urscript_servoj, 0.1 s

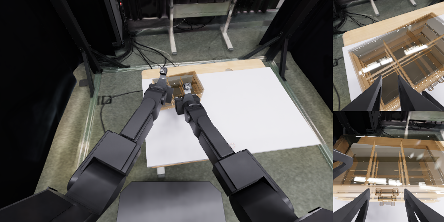R joints -13 -1 23 -67 -6 -7 18, 625 -50 112, 84 22 -50, 25 -97 0, 52. L joints 21 2 -26 66 8 9 -36, 654 32 139, 73 -20 -65, -26 -96 0, 25. Torso joints 80. Base. Camera 218 24 689, 50 0 -86, 0 -100 0
servoj([-0.2202, -0.0101, 0.4000, -1.1637, -0.1067, -0.1179, 0.3216]) # right
rq_move(122) # right
servoj([0.3582, 0.0299, -0.4575, 1.1542, 0.1464, 0.1642, -0.6315]) # left
rq_move(192) # left
set_torso([0.080])
set_base([0.000, 0.000, 0.0000])

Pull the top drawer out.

servoj([-0.2159, -0.0101, 0.4009, -1.1671, -0.1057, -0.1179, 0.3216]) # right
rq_move(119) # right
servoj([0.3575, 0.0306, -0.4599, 1.1444, 0.1449, 0.1639, -0.6337]) # left
rq_move(191) # left
set_base([0.000, 0.000, 0.0002])
